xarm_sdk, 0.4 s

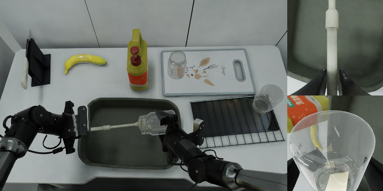R 267 -10 137, 71 48 -51, -55 -8 -83, 76. L 243 233 141, 21 -32 -92, -98 -14 -17, 15. Camera -5 0 869, 46 6 -89, 3 -100 -5
right.set_servo_cartesian([266.6, -10.4, 136.9, -121.7, 12.2, -63.1])
right.set_gripper_position(646)
left.set_servo_cartesian([243.3, 233.1, 140.8, -169.4, -19.9, -85.6])
left.set_gripper_position(125)

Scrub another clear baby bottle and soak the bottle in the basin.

right.set_gripper_position(465)
left.set_servo_cartesian([242.4, 228.3, 137.9, -170.4, -20.0, -85.1])
left.set_gripper_position(0)
